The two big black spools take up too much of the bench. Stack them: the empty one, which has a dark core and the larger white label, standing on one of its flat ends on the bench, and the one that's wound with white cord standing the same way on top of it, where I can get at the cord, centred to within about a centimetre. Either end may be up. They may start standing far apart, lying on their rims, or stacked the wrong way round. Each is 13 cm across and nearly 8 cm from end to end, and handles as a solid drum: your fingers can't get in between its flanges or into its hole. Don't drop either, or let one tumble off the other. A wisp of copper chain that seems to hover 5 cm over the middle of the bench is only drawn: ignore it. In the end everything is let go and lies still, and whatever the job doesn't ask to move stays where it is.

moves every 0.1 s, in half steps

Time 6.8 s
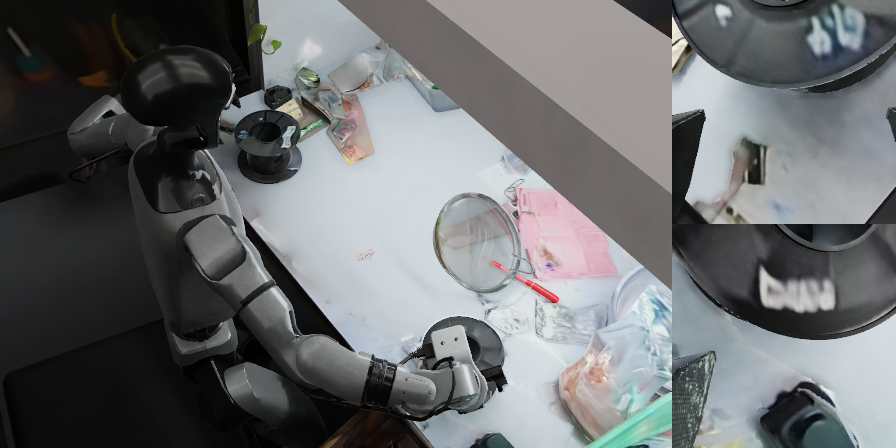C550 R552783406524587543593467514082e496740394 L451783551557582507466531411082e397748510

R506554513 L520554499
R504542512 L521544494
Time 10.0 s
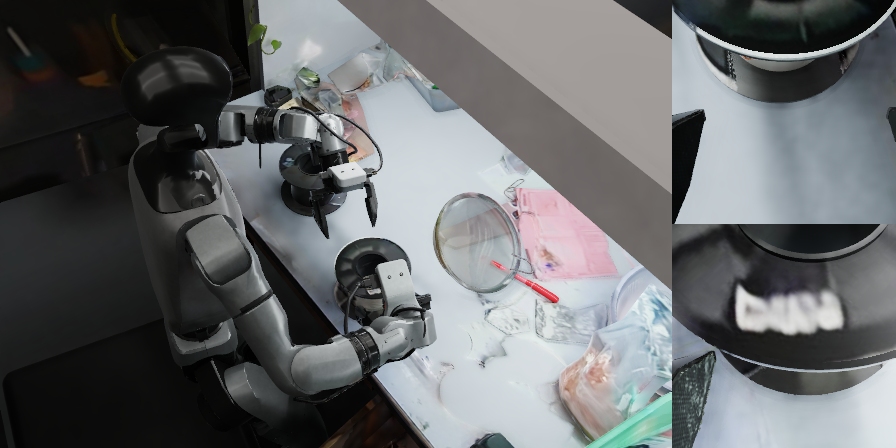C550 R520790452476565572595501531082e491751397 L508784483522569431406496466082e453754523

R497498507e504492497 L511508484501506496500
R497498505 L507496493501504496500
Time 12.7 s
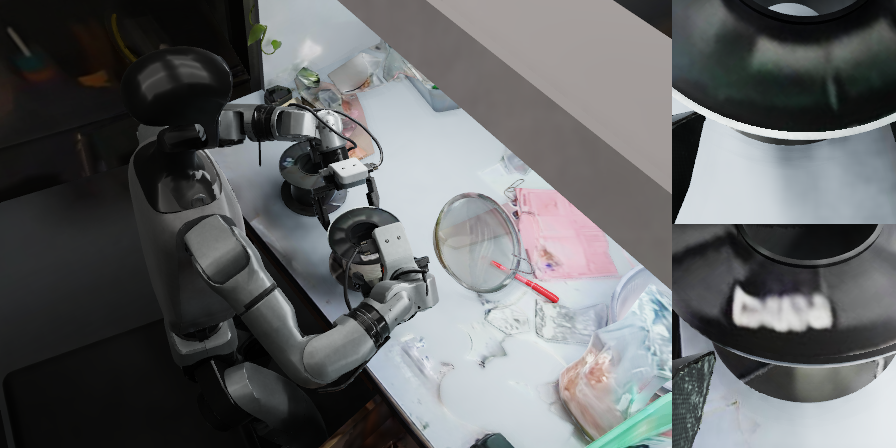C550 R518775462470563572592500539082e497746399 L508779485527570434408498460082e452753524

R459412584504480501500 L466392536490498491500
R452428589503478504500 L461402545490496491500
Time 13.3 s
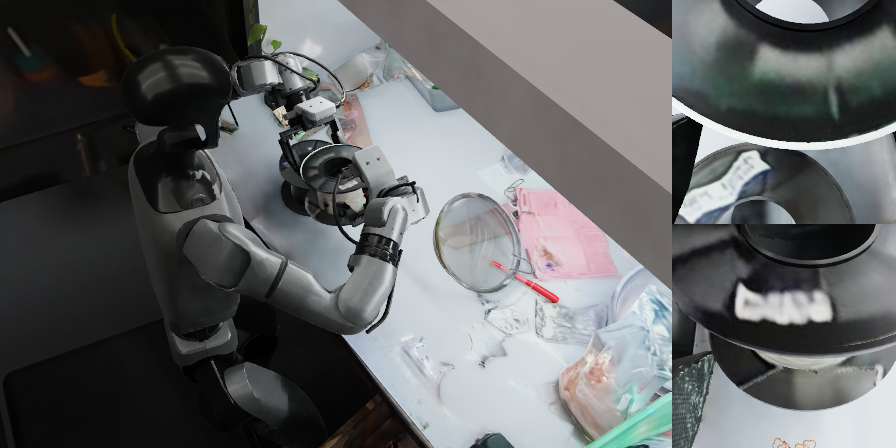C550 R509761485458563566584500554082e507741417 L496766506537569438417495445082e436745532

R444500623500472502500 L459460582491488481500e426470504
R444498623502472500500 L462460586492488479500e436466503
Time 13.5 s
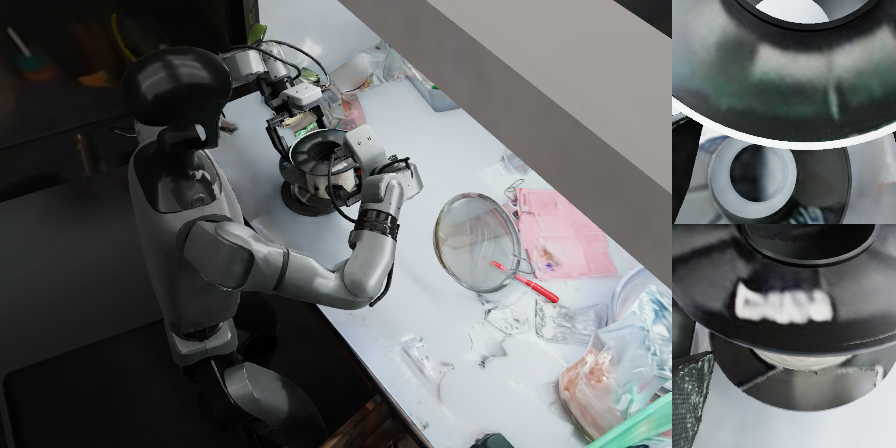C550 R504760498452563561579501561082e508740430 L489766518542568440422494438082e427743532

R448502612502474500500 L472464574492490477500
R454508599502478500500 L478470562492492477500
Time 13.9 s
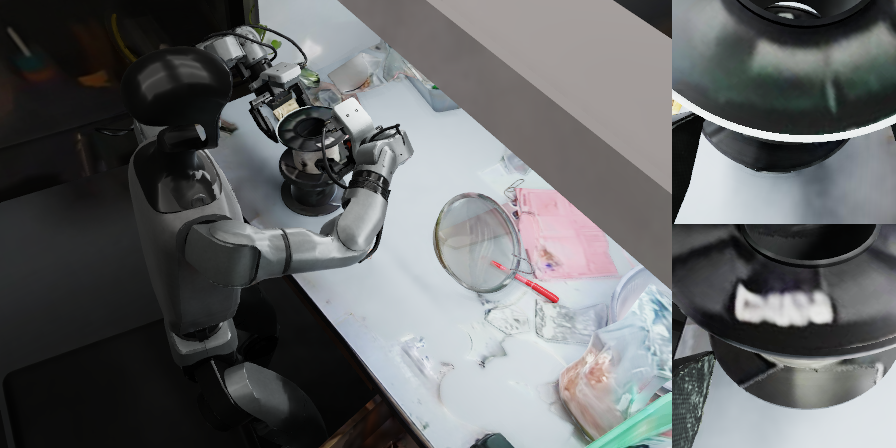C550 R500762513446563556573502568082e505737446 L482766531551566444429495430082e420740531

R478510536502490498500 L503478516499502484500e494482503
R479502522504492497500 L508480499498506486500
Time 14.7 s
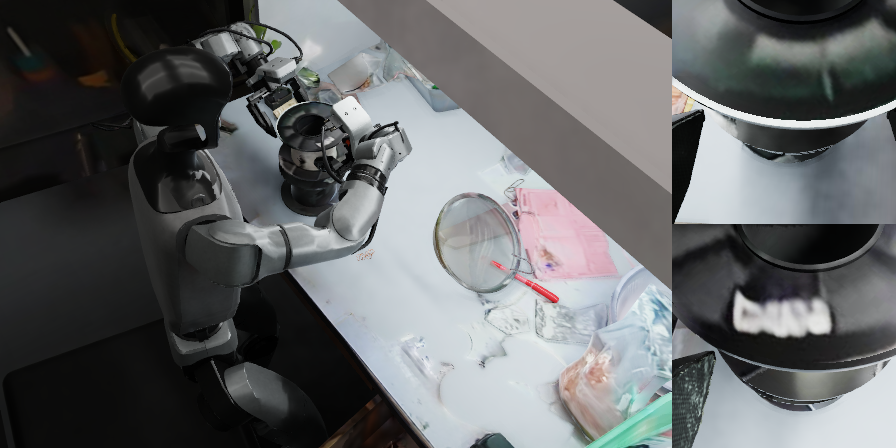C550 R499764515446563555572502569082e503736449 L481766533553565445429498429082e420738531

R482492511504492497500 L510482488496506490500
R481492509504492499500 L510482488496506490500
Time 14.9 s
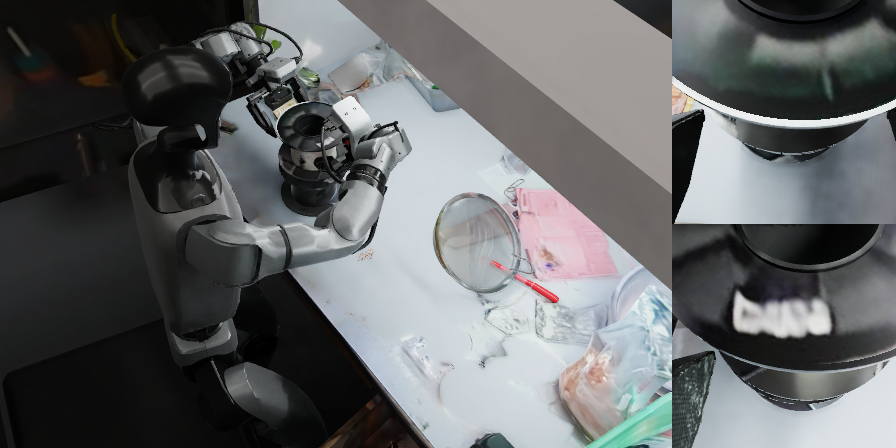C550 R499764515446564555572502569082e503736449 L481766533553565445429498429082e420738531

R482492511504492499500 L510482488497506492500
R480490512506492497500 L509484490497504492500
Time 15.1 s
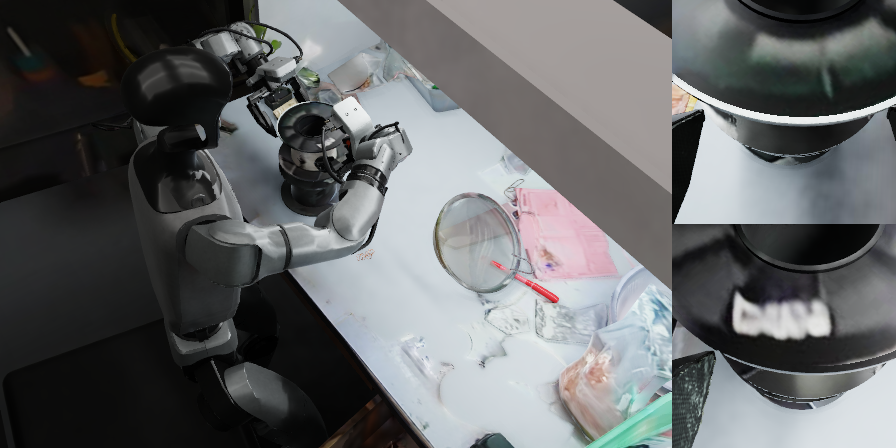C550 R499764515446564555572502569082e503736449 L482766533553564445429498430082e420738532

R480490512506492497500 L509486490497504492500
R478488512506492497500 L508486488497504494500
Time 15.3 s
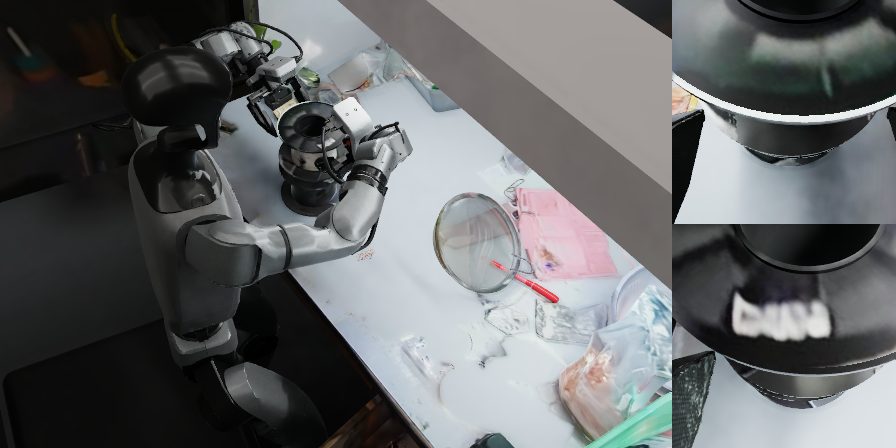C550 R499764515446564555573502569082e504736449 L482766533553564445429498430082e420738532

R480490512506492499500 L509488490497504494500
R480490512506492499500 L509488490497504494500
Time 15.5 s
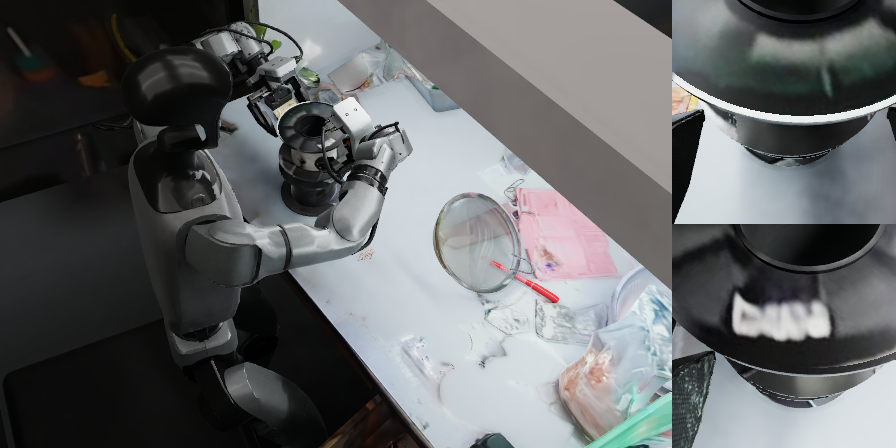C550 R500764515446564555573502569082e504736448 L482765533553564445429498430082e420738532

R478490514506492499500 L507488491497504494500
R478490514506492499500 L507488491497504494500
R478490514506492499500 L507488491497504494500
R478490512506492499500 L507488491497504494500
R478490512506492499500 L507488491497504494500
R478488514506492499500 L507488491497504494500
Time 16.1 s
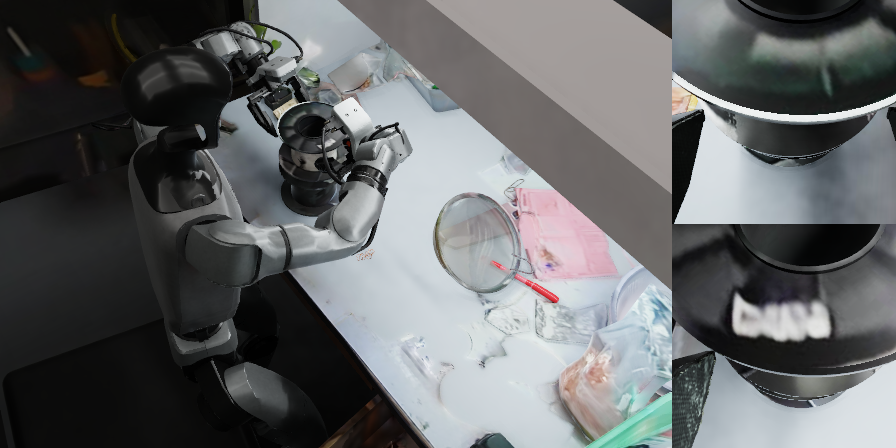C550 R500765515446564555573502569082e504736448 L482765533553564445429498430082e420738532

R478488514506492499500 L507488491497504494500
R478488514506492499500 L507488491497504494500
R474498514506490499500 L507498491497504492500
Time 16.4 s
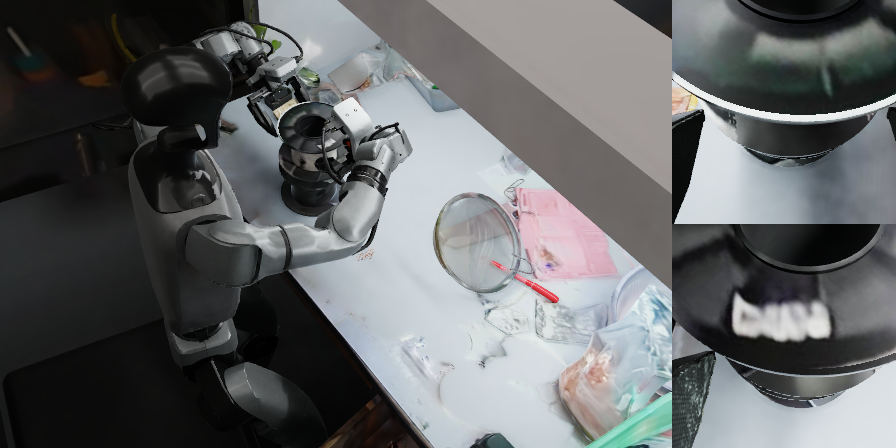C550 R500765515446564555573502569082e504736448 L482766533553564444429498430082e420739532

R470510515506490499500 L504508489497504492500
R470520515506490499500 L505518491497504492500
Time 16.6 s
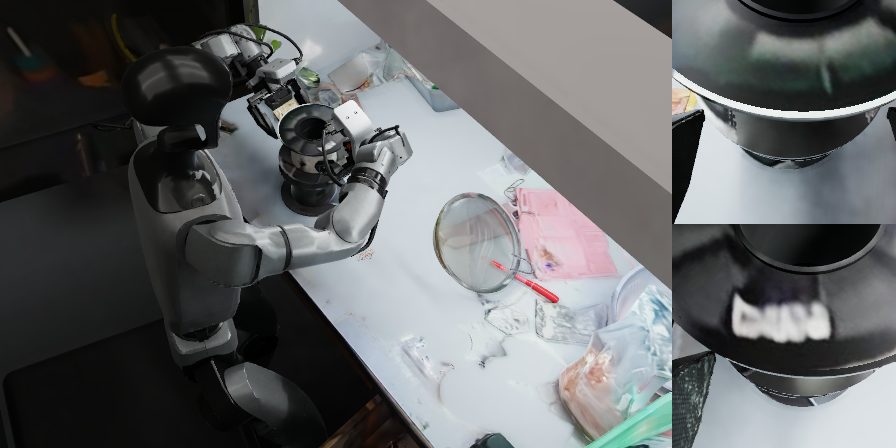C550 R500767514446564555573503569082e503737448 L482767533554563444429498430082e419740531

R470522517506492499500 L503524493499504496500
R472514517506492499500 L503522493e500494500
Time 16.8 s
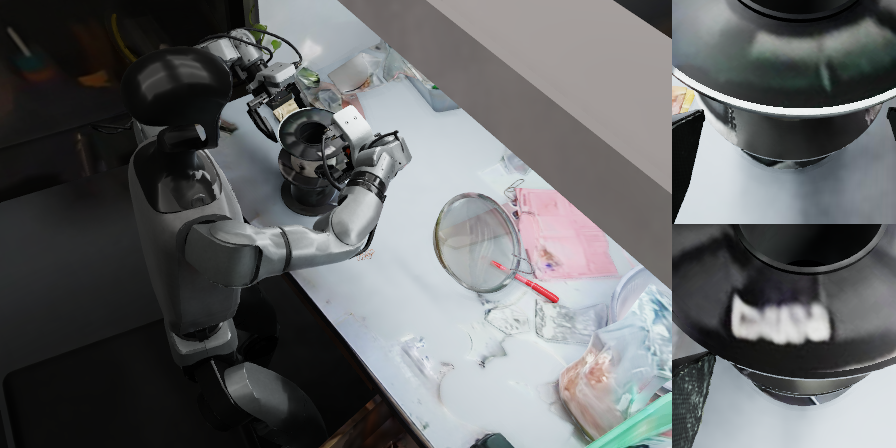C550 R499769515446564555573502569082e503738448 L482769533554563444429499430082e419740531

R474510514504492499500 L501518494e498488502
R483512509500494498500 L499510494498502500500
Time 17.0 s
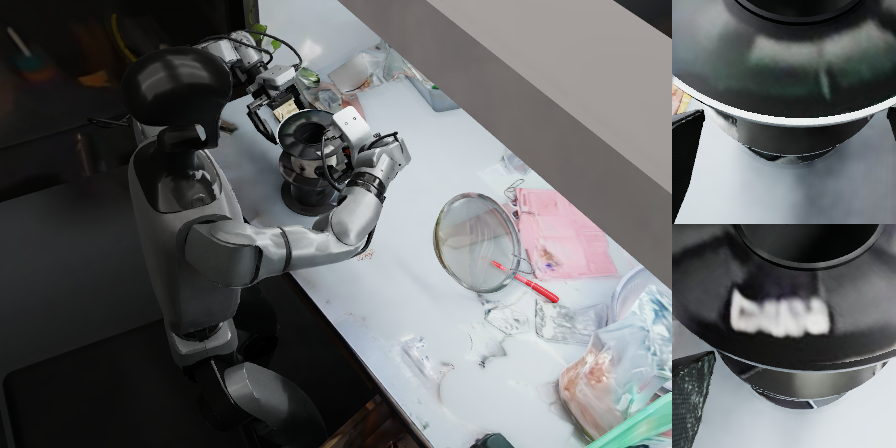C550 R499769515446563555572502569082e503739448 L482770533554563445429500430082e419739531

R492514503497498496500 L497510496498500502500
R499512496 L492508503
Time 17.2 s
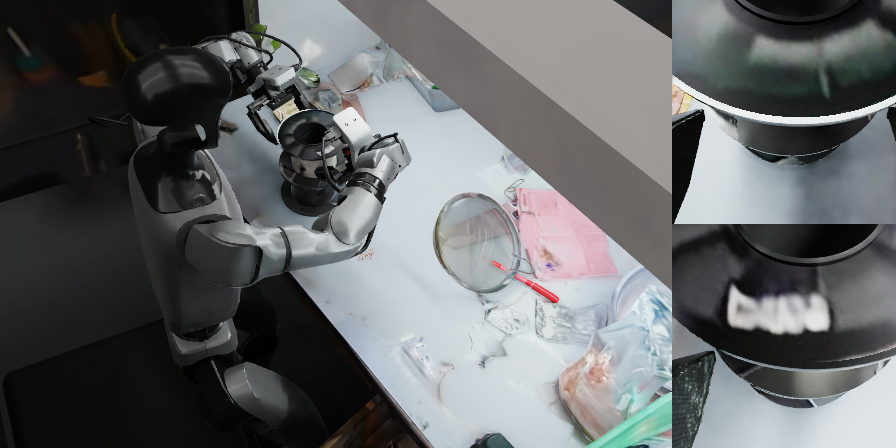C550 R499770515446563555572502569082e503739448 L482770533554563445428500430082e419738531

R509510490497500494500 L486508511
R515498481 L475500522
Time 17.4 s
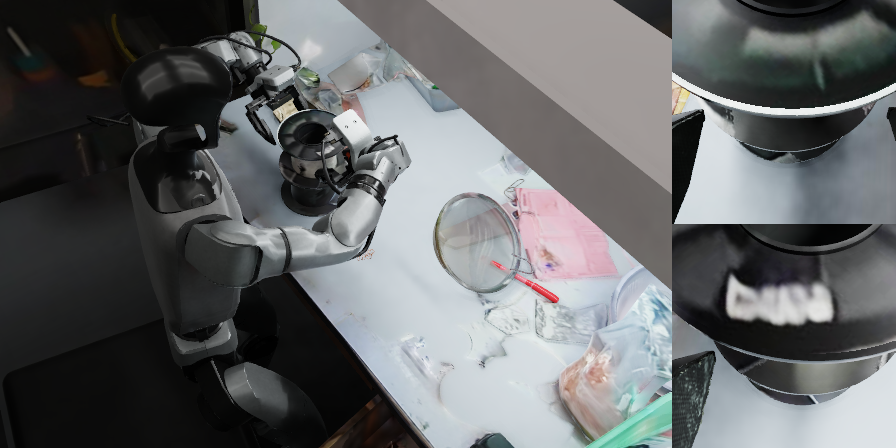C550 R500771514446564555573502569082e503739448 L481771533553563444428500431082e419738531

R526486475 L471490531e492474503
R528476471 L466482530500488502500e477458498
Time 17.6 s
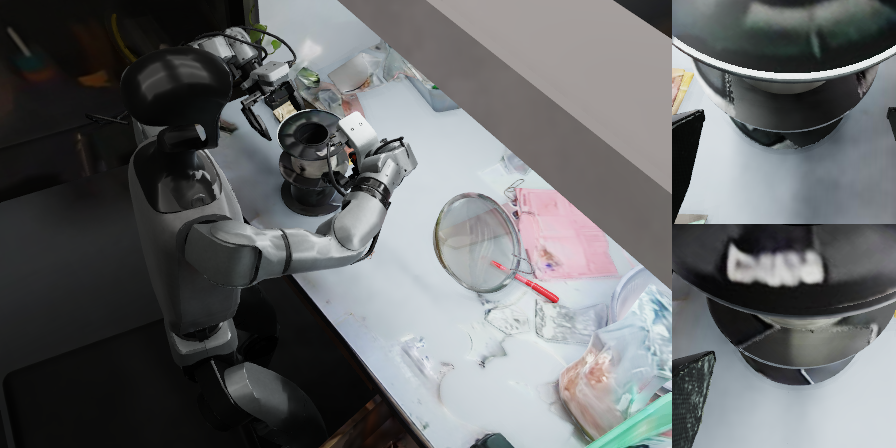C550 R503770511448565555573501568082e504739446 L477770536553564444428498431082e418736531

R528470471 L462478525501480504500
R516468463500508500500 L458468513500468500500
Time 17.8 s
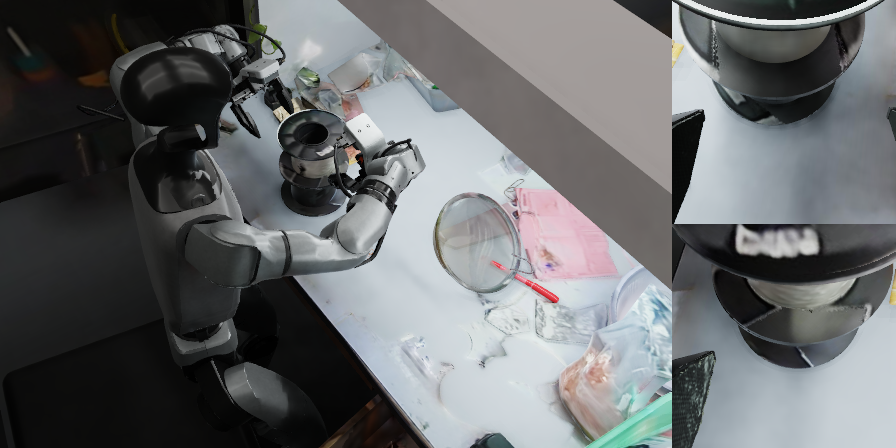C550 R506768508448565555574502568082e506738442 L472770537554565447433495426082e413732530

R503470455502518500500 L459450511503460493500
R491470447502526498500 L462438502507456491500
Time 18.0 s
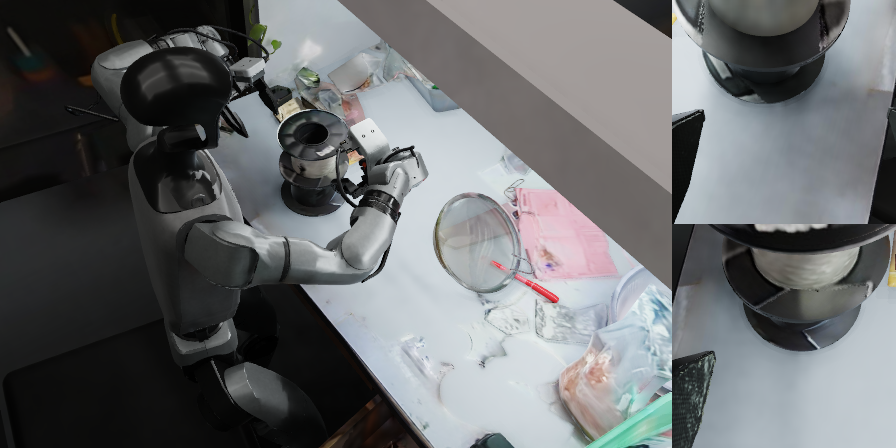C550 R507766503451565558578503562082e507739436 L466768537560565453443493418082e406729526

R485466446502530498500 L470428501510454488500
R488468455502526498500 L469448499509464494500
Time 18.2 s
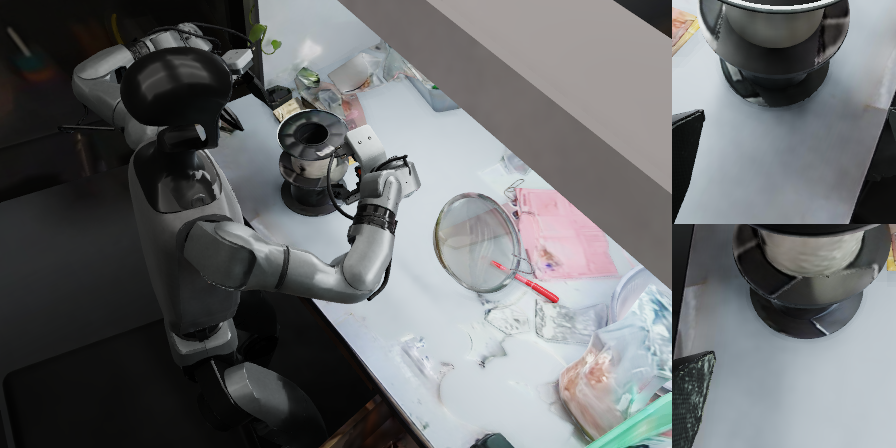C550 R506764497457565562583502555082e508741429 L464762536567563462454496411082e400729521

R490472467502520498500 L476464500508474499500
R496480487502510498500 L484482503504486501500
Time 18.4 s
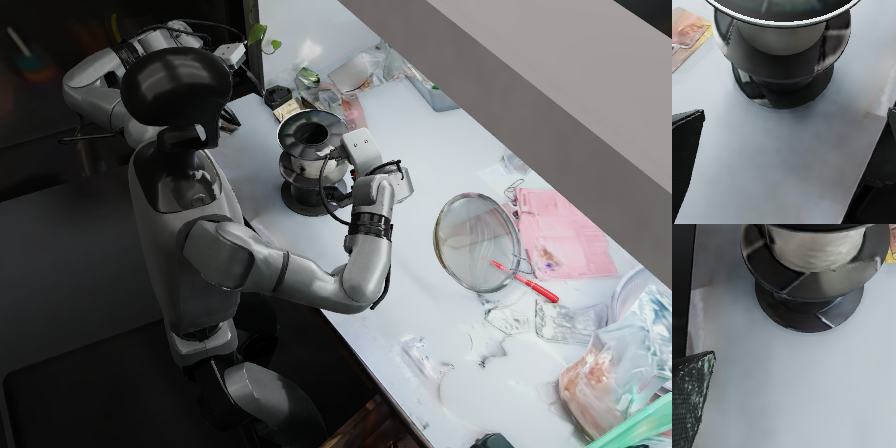C550 R505762495460565564586502551082e508741426 L462758535570563467459499409082e397730519

R501488496 L489496506501490504500
R502494502 L495502507501494504500
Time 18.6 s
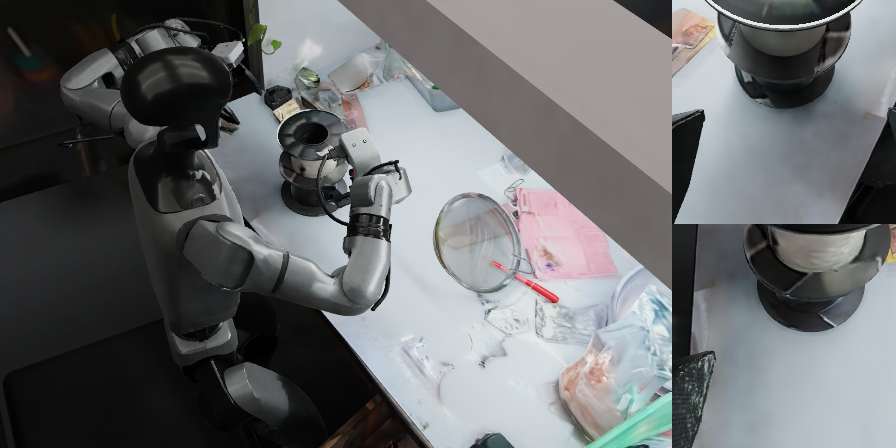C550 R505761494461565565586502550082e508741425 L462757535571563469460500409082e397730518

R505496503 L493506507499494504500
R505496503 L493506505499494504500
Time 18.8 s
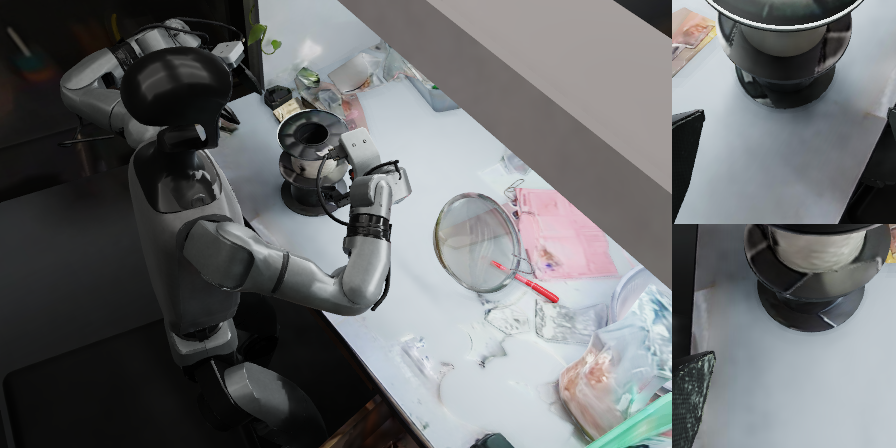C550 R504761494461565565586502550082e508741425 L462757535571563469460500408082e397730518

R505498503 L493506505499494504500
R505498503 L493506505499496504500
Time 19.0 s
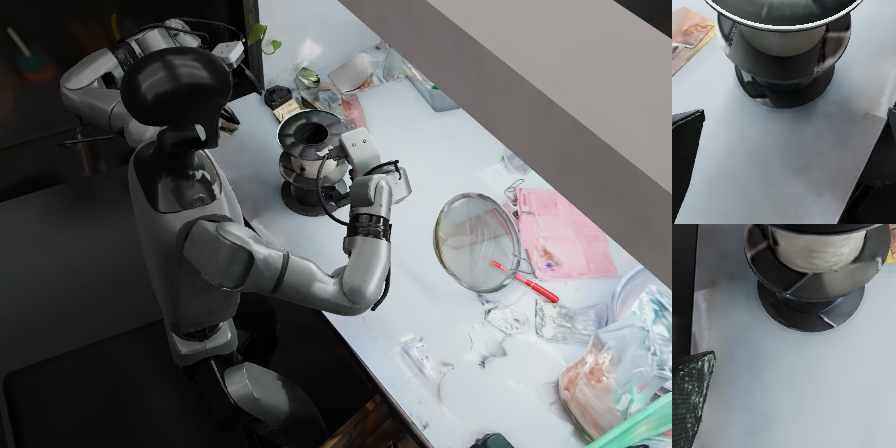C550 R504761494461565565586502550082e508741425 L462757535571564469460500408082e397729518

R505498503 L493506507498494502500
R505498503 L493508507498494502500
R505498503 L493508507
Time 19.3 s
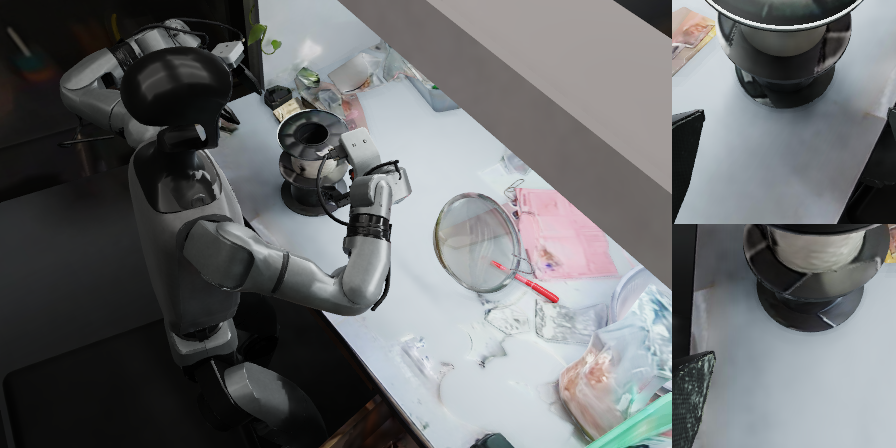C550 R505761494461565565586502550082e508741425 L462757535571563469460500408082e396730518

R505498503 L493508507499496504500
R503498504 L493508507499496504500
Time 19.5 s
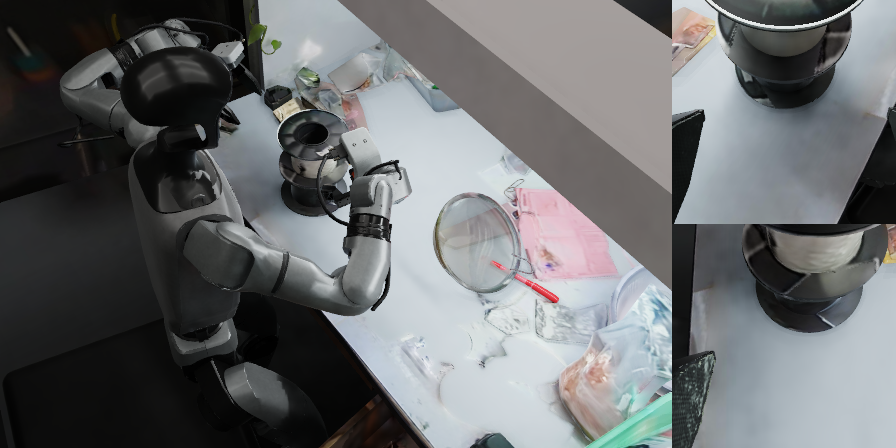C550 R505761494461565565587502550082e508741425 L462757535571563469460500408082e396730518

L491508508499496504500
L493508505499496504500
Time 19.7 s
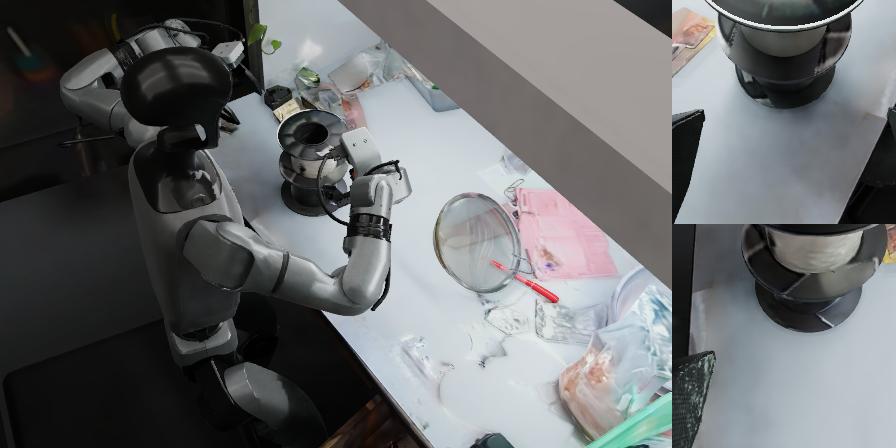C550 R505761494461565565587502550082e508741425 L462757535571563469460500408082e396730518

L493508507499496504500
L493508507499494504500
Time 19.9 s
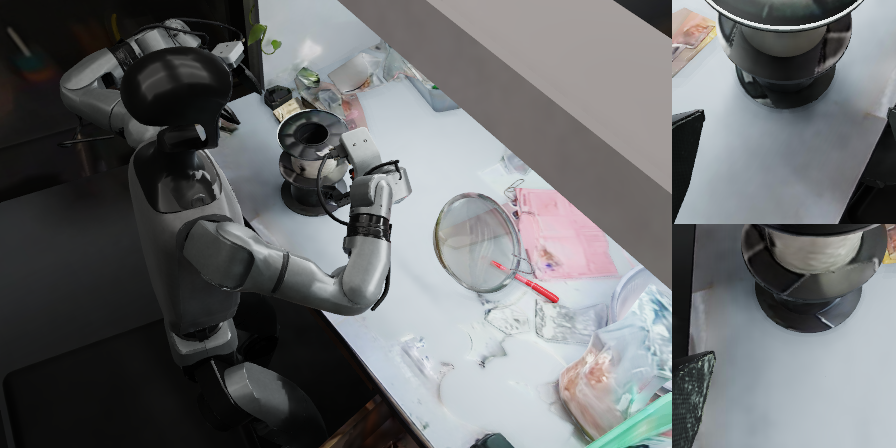C550 R505761494461565565587502550082e508741425 L462757535571563469460500408082e396730518

L493508507499494504500
L493508505499496504500
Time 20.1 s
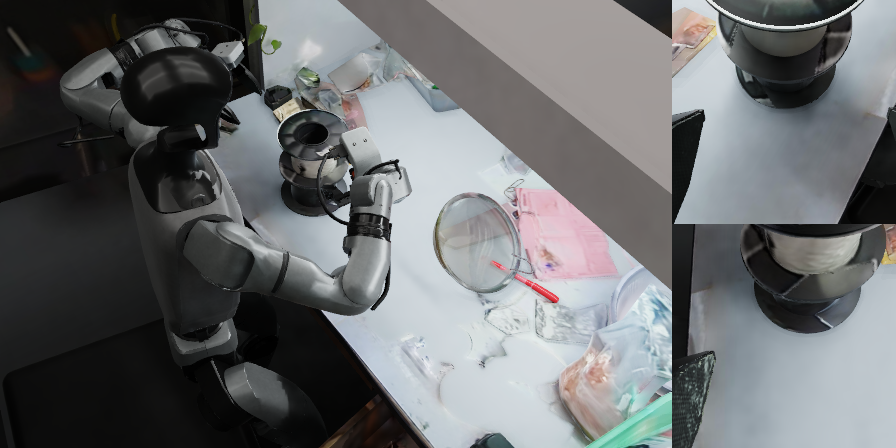C550 R505761495461565565587502550082e508741425 L462757535571563469460500408082e396730518

L493508507499496504500
L493508507499496504500
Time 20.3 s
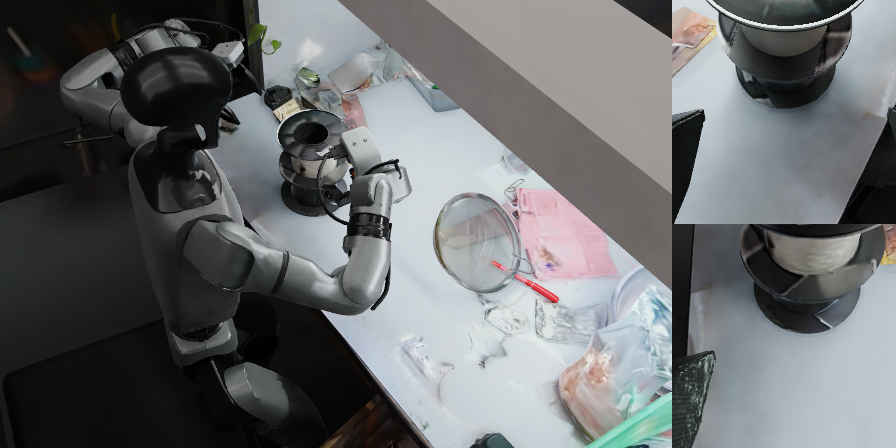C550 R505761495461565565587501550082e508741425 L462757535571563469460500408082e396730518

L491508508499494504500
L493508505499496504500
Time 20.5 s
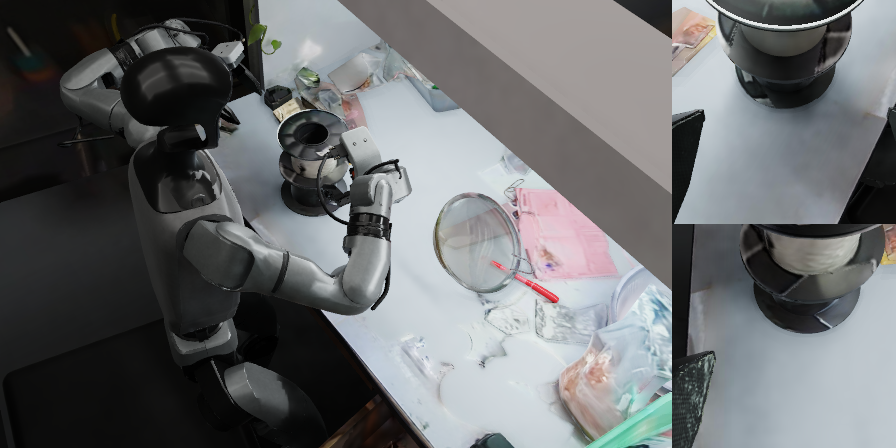C550 R505761495461565565587501550082e508741425 L462757535571563469460500408082e396730518

L493508507499496504500
L493508507499494504500
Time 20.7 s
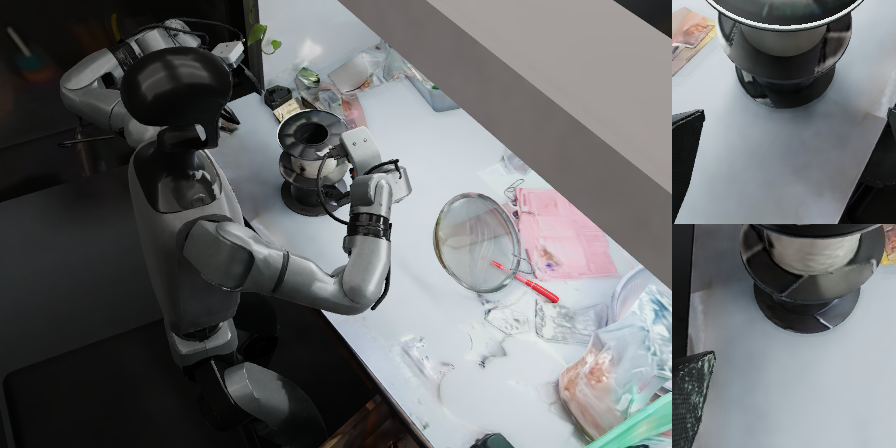C550 R505761495461565565587501550082e508741425 L462757535571563469460500408082e396730518

L493508507499494504500
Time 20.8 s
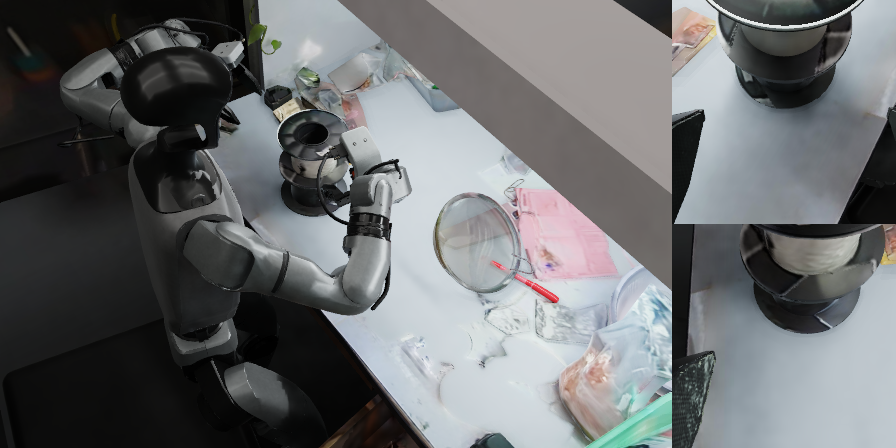C550 R505761495461565565587501550082e508741425 L462757535571563469460500408082e396730518

done
